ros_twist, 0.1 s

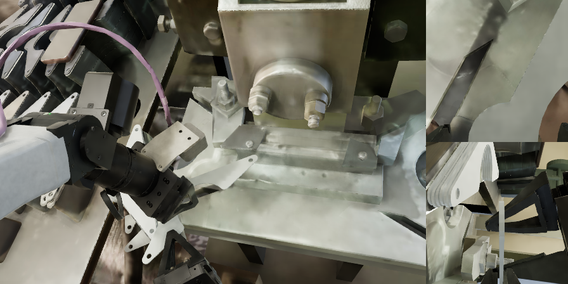R 176 190 109, 72 68 -14, 7 13 99, 2. L 254 221 96, 27 -24 -93, -45 -89 9, 57. Camera 72 -13 606, 45 34 -82, 34 -92 -19

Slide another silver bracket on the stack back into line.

right_twist: {linear: {x: 0.000, y: 0.000, z: 0.000}, angular: {x: 0.00, y: 0.00, z: 0.00}}
right_gripper: {position: 0.000}
left_twist: {linear: {x: 0.001, y: 0.004, z: 0.000}, angular: {x: -0.03, y: 0.01, z: 0.02}}
left_gripper: {position: 0.058}
